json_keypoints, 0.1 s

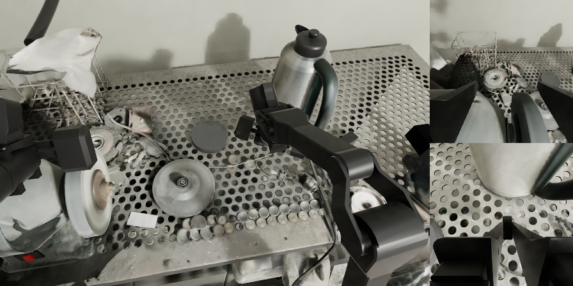R 466 -240 57, 45 -28 -85, -53 -85 0, 11. L 359 219 314, 83 -3 -56, -3 -100 1, 86. Camera 65 -5 666, 56 -10 -82, -17 -99 1
{"right": {"points": [412.2, -206.4, 159.0, 474.0, -226.8, 57.0, 457.7, -252.9, 57.0]}, "left": {"points": [260.0, 223.3, 381.2, 357.8, 166.5, 314.7, 360.9, 272.4, 313.3]}}

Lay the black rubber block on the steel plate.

{"right": {"points": [412.0, -207.9, 158.1, 472.2, -230.7, 56.1, 458.1, -252.8, 56.0]}, "left": {"points": [259.9, 223.3, 381.3, 357.8, 166.5, 314.9, 360.9, 272.5, 313.5]}}
